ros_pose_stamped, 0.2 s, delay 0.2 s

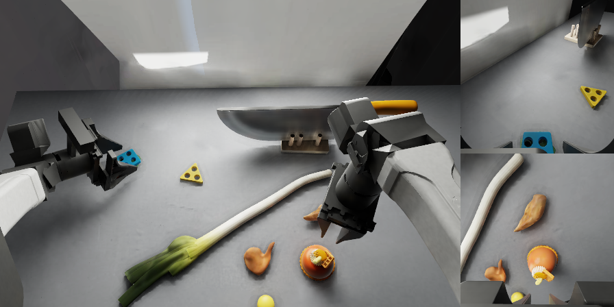R 331 -131 124, 0 0 -100, -37 -93 0, 23. L 510 281 27, 59 -71 -39, -77 -64 1, 64. Camera 142 32 736, 49 2 -87, 5 -100 0
right_pose: {position: {x: 0.3313, y: -0.1307, z: 0.1238}, orientation: {x: -0.982, y: 0.188, z: 0.002, w: 0.001}}
right_gripper: {position: 0.0231}
left_pose: {position: {x: 0.5101, y: 0.2811, z: 0.0268}, orientation: {x: 0.755, y: -0.351, z: 0.499, w: 0.239}}
left_gripper: {position: 0.0644}

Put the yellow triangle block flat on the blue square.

right_pose: {position: {x: 0.3311, y: -0.1307, z: 0.1237}, orientation: {x: -0.982, y: 0.188, z: 0.002, w: 0.001}}
right_gripper: {position: 0.0226}
left_pose: {position: {x: 0.4687, y: 0.2352, z: 0.0665}, orientation: {x: 0.758, y: -0.322, z: 0.521, w: 0.223}}
left_gripper: {position: 0.0657}
